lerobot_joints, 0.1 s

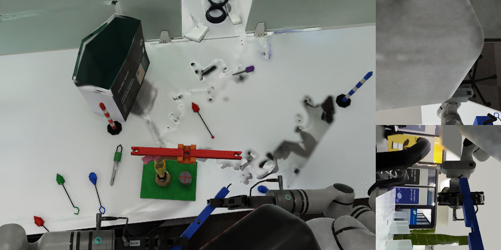R joints -30 115 -107 -67 134 89 -234, 183 -63 244, 51 83 24, -17 -17 97, 14. L joints -37 -83 134 66 36 88 27, 159 44 259, -51 -83 -24, 17 18 -97, 14. Camera 124 49 1017, 30 -20 -93, -57 -82 0
{"right_j1.pos": -29.8, "right_j2.pos": 115.3, "right_j3.pos": -107.0, "right_j4.pos": -66.9, "right_j5.pos": 134.3, "right_j6.pos": 89.2, "right_j7.pos": -234.3, "right_grip.pos": 21, "left_j1.pos": -36.6, "left_j2.pos": -82.7, "left_j3.pos": 134.5, "left_j4.pos": 66.0, "left_j5.pos": 35.8, "left_j6.pos": 88.4, "left_j7.pos": 27.0, "left_grip.pos": 21}

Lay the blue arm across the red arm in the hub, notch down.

{"right_j1.pos": -29.8, "right_j2.pos": 115.3, "right_j3.pos": -107.0, "right_j4.pos": -66.9, "right_j5.pos": 134.3, "right_j6.pos": 89.2, "right_j7.pos": -234.4, "right_grip.pos": 45, "left_j1.pos": -36.5, "left_j2.pos": -82.7, "left_j3.pos": 134.5, "left_j4.pos": 66.0, "left_j5.pos": 35.8, "left_j6.pos": 88.4, "left_j7.pos": 27.0, "left_grip.pos": 0}
